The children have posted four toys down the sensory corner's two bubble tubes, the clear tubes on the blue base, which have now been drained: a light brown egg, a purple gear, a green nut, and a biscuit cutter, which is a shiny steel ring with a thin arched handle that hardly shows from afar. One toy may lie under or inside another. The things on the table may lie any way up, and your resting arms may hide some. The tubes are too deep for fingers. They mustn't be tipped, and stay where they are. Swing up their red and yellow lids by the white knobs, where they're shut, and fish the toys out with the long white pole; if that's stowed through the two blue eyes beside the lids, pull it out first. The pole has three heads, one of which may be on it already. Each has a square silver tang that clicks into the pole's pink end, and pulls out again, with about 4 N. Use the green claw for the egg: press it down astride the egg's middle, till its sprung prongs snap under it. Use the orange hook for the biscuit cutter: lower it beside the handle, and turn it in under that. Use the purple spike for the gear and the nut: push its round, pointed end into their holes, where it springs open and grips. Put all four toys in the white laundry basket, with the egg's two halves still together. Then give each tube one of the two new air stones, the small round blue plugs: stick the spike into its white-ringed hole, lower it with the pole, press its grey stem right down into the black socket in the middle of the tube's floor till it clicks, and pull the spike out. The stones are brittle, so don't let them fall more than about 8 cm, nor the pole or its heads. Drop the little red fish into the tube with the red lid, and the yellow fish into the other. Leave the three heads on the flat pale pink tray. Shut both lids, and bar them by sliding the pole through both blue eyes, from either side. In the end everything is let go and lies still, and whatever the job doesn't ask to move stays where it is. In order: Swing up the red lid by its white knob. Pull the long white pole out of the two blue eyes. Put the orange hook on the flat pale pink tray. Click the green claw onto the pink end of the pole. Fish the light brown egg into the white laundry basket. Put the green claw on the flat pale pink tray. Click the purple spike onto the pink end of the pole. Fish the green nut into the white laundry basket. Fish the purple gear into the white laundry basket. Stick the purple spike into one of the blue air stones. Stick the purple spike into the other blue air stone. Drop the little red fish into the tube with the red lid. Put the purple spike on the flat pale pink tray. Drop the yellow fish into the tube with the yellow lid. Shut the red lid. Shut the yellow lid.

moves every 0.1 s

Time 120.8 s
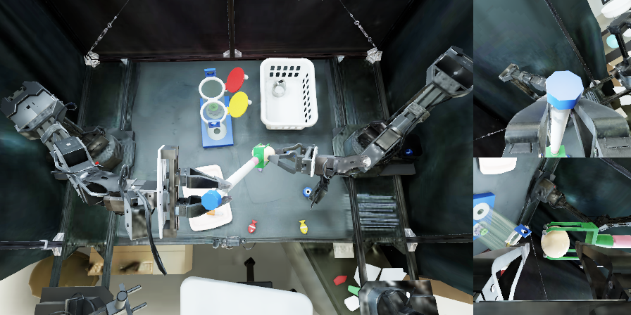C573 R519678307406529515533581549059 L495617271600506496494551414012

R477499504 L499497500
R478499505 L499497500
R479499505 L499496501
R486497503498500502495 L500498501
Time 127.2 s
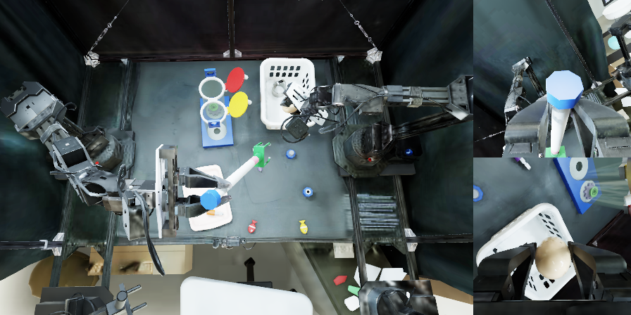C573 R536704355460588525575547454039 L495616271600504496494551414012

R504512532484516492500
R504512531484515492500
R504512531484515493500
R503511531485515493500
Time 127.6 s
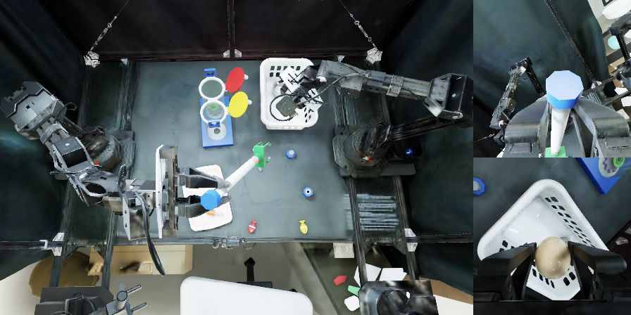C573 R538710367476596515570527434039 L495616271600504496494551414012

R503512532485515493500
R503512532485515493500
R502520525489512495500
R501528516493508498500
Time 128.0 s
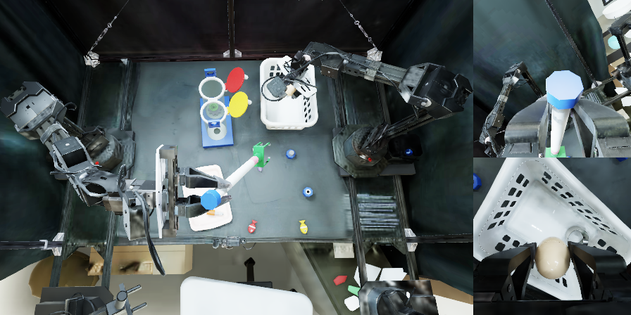C573 R541717376489599503560510421039 L495616271600505496494551414012

R500530510495505499500
R499534505497503500500
R500538502498502501500
R499536500
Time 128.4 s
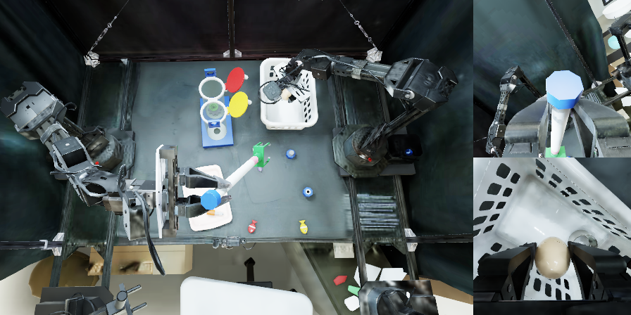C573 R540730379491600500558505419039 L495616271600505496494551414012

R499531500
R499526500
R499521500
R499516499
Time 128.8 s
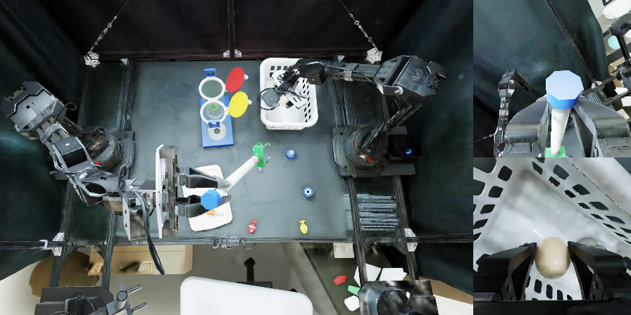C573 R540741379491600500558505419039 L495616271600505496494551414012

R500512500
R500509500
R499507500
R499506500
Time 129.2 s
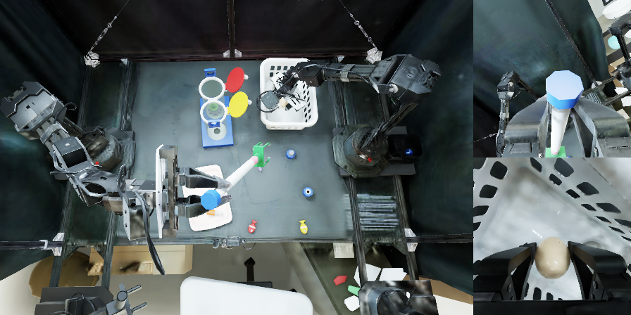C573 R540745379491600500558505419039 L495616271600505496494551414012

R500505500
R499505499
R499505499
R499503500
